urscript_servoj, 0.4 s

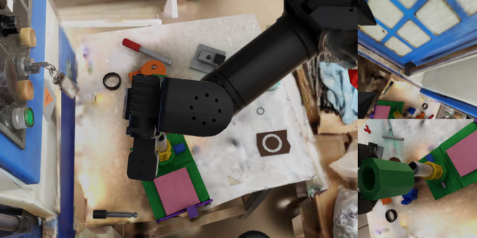R joints -102 -45 109 -124 21 44 95, 466 -193 193, 26 -34 -90, 79 62 0, 34. L joints 136 39 -172 -118 -164 69 48, 265 234 528, 54 -9 -84, -16 -99 0, 108. Camera 169 35 1039, 26 -26 -93, -71 -71 0
servoj([-1.7837, -0.7929, 1.9070, -2.1629, 0.3618, 0.7674, 1.6527]) # right
rq_move(175) # right
servoj([2.3765, 0.6749, -2.9968, -2.0659, -2.8607, 1.2037, 0.8381]) # left
rq_move(0) # left

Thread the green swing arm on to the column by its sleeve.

servoj([-1.8636, -0.7610, 1.9942, -2.2209, 0.3574, 0.8109, 1.6489]) # right
rq_move(255) # right
